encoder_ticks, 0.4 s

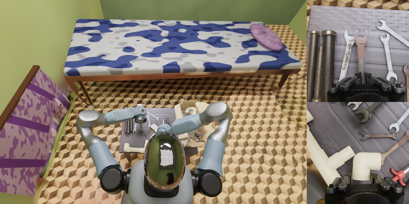R joints -135 -71 81 114 130 -29 36, 351 20 56, 13 18 -97, 80 -60 0, 39. L joints 146 55 -94 -94 -154 16 -59, 517 142 42, 22 3 -97, 9 -100 -1, 8. Camera -116 40 1278, 57 0 -82, 2 -100 1
511,1243,2974,3349,3532,1722,2458,39,3713,2669,975,975,292,2232,1374,8

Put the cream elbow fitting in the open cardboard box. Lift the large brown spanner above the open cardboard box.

524,1243,2972,3357,3538,1724,2457,0,3718,2663,955,970,293,2239,1364,0
